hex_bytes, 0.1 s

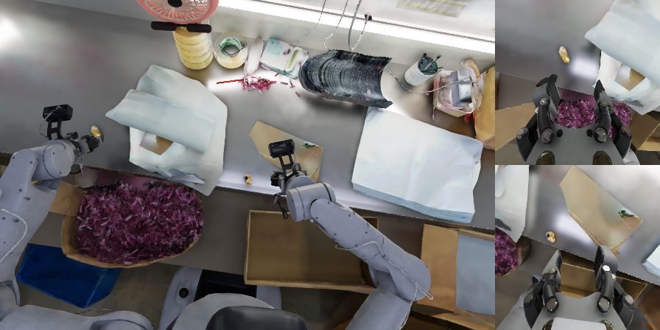R 164 922 157, -11 89 45, 97 0 24, 63. L -432 928 250, 0 88 47, 98 -9 16, 63. Camera 1071, 6 98 19, 100 -6 0

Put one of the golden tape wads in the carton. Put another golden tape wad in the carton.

7E577386A7FF7B57E97AE81E7E487683C7C578B7AE
